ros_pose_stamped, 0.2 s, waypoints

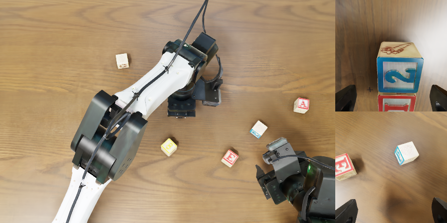R 207 -227 91, 67 19 -72, 45 -87 19, 70. L 375 -14 26, -1 2 -100, -100 -2 1, 69. Camera 37 20 914, 34 0 -94, 0 -100 0
right_pose: {position: {x: 0.2070, y: -0.2269, z: 0.0909}, orientation: {x: -0.891, y: -0.253, z: -0.377, w: 0.001}}
right_gripper: {position: 0.0701}
left_pose: {position: {x: 0.3747, y: -0.0136, z: 0.0260}, orientation: {x: -0.715, y: 0.699, z: 0.008, w: 0.003}}
left_gripper: {position: 0.0693}

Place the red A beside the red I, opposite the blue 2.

right_pose: {position: {x: 0.2433, y: -0.2458, z: 0.0994}, orientation: {x: -0.876, y: -0.354, z: -0.326, w: -0.020}}
right_gripper: {position: 0.0696}
left_pose: {position: {x: 0.3781, y: -0.0155, z: 0.0709}, orientation: {x: -0.716, y: 0.697, z: -0.035, w: 0.008}}
left_gripper: {position: 0.0705}
